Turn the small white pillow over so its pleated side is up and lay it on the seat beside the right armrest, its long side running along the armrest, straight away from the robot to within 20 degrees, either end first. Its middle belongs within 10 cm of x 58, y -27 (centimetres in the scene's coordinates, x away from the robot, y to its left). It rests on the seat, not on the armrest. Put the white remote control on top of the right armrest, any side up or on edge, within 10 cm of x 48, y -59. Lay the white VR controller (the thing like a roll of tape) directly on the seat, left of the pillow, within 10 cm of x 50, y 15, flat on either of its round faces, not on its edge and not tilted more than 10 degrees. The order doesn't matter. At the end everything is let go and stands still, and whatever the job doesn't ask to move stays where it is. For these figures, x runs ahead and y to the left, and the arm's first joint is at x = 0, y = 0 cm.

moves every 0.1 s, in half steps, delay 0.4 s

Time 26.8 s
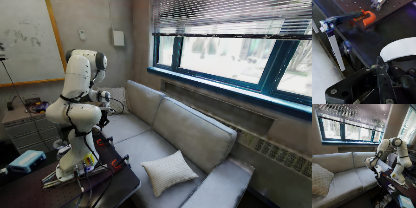C526 R391671459505567426400500493007e399527441

R510372559
R505406550
R503446531
R498478512493498503493
R498494502491498503493
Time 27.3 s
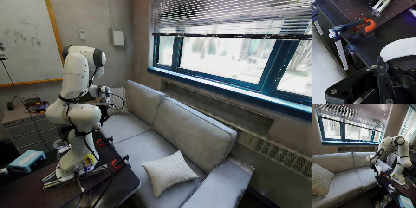C526 R392659463506568427400501493007e400522436

R496496501491498503493
R498496502491498503493
R497498506493498503493
R497500508495498503493
R497502506
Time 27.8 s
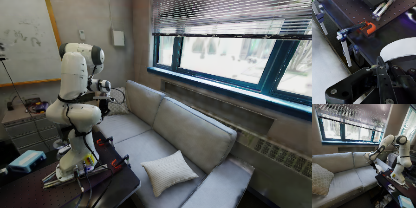C526 R393650467506569428400502494007e400519432

R497502504
hold
hold
hold
hold
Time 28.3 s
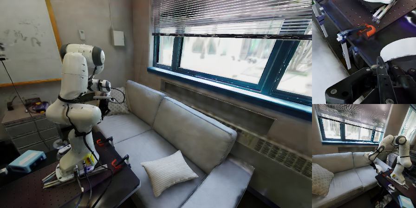C526 R393650467506567426400500493007e400520433

hold
R518496503501508494493
R539494509502514486493
R566494516507524475493
R588496522508530467493
R597504524509534461493
R599512524510536457493
R595524525510538455493
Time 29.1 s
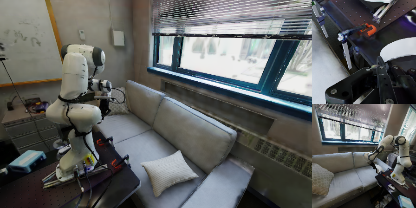C526 R395650468505567426400502495007e400520434

R591538526510538453493
R584552529512538453493
R580560529512538453493
R574564528513538451493
R572566527513538451493
